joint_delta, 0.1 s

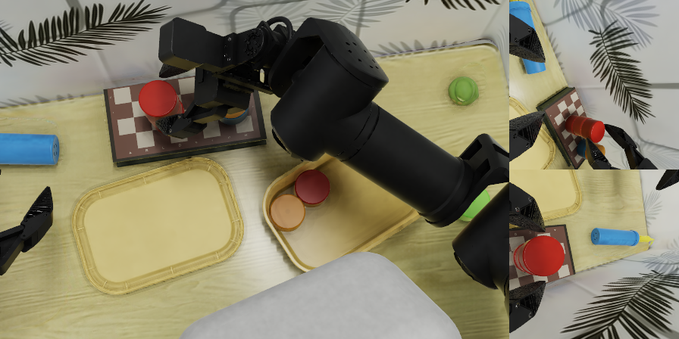R joints -38 -12 47 -99 5 60 54, 465 107 143, 13 65 -75, 98 -20 0, 65. L joints 35 26 32 -147 21 55 -35, 364 297 197, 71 -39 -58, -48 -88 0, 65. Camera 147 24 1119, 20 -3 -98, -16 -99 0

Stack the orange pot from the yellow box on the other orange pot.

R493498499487499516506501 L500500500500500500500501
